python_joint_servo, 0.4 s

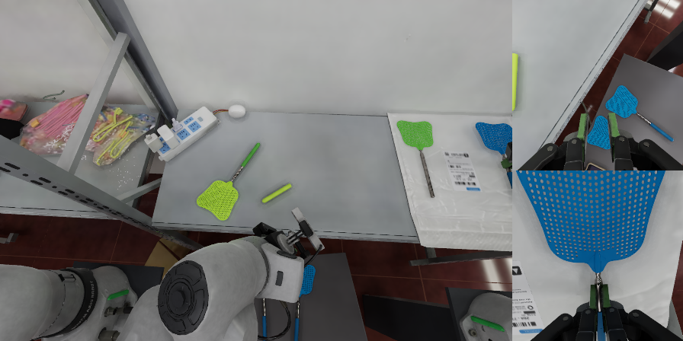R joints 1 14 -18 -145 8 153 -21, 414 -617 26, -9 1 -100, -1 -100 -1, 8. L joints 6 -63 -103 -151 -110 144 45, 138 20 73, 28 -40 -87, -81 -58 0, 27. Camera 66 71 654, 42 6 -91, 7 -100 -3
right.servo_j([0.021, 0.244, -0.317, -2.525, 0.134, 2.669, -0.368])
right.gripper.move(0.008)
left.servo_j([0.105, -1.104, -1.800, -2.632, -1.923, 2.513, 0.791])
left.gripper.move(0.027)

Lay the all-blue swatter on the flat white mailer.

right.servo_j([0.012, 0.261, -0.310, -2.521, 0.157, 2.710, -0.400])
right.gripper.move(0.000)
left.servo_j([0.105, -1.104, -1.800, -2.632, -1.923, 2.513, 0.793])
